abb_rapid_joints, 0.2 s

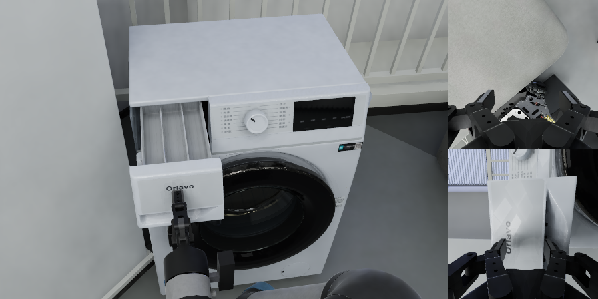R joints -191 -68 127 -242 -121 88, 558 -351 349, 74 -67 4, 3 -3 -100, 50. L joints -204 -116 117 -90 -90 17, 329 250 303, -3 1 -100, -65 -76 2, 85. Camera 172 8 1021, 44 -56 -70, -78 -62 1
T_ROB_R: MoveAbsJ [-190.6,-68.0,127.1,-242.2,-120.9,88.3], vmax, fine, tool0;
T_ROB_R: g_MoveTo 50.2;
T_ROB_L: MoveAbsJ [-204.2,-115.5,117.0,-89.6,-90.1,16.7], vmax, fine, tool0;
T_ROB_L: g_MoveTo 85.0;

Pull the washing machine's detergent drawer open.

T_ROB_R: MoveAbsJ [-190.3,-67.7,127.5,-243.1,-121.3,88.1], vmax, fine, tool0;
T_ROB_R: g_MoveTo 50.0;
